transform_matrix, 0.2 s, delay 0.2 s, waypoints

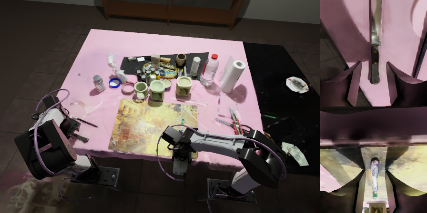R 173 -79 20, 7 -2 -100, 4 100 -1, 33. L 178 471 35, 9 31 -95, 95 -32 -1, 43. Camera -101 20 845, 52 3 -85, 10 -99 2
right matrix: -0.997 0.036 0.067 0.173 0.035 0.999 -0.016 -0.079 -0.068 -0.013 -0.998 0.020; gripper: 0.033
left matrix: 0.304 0.949 0.088 0.178 0.897 -0.316 0.309 0.471 0.321 -0.015 -0.947 0.035; gripper: 0.043

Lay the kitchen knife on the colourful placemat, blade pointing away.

right matrix: -0.996 0.050 0.067 0.174 0.049 0.999 -0.021 -0.084 -0.068 -0.018 -0.998 0.075; gripper: 0.034
left matrix: 0.316 0.943 0.107 0.180 0.886 -0.333 0.323 0.472 0.340 -0.007 -0.940 0.013; gripper: 0.042
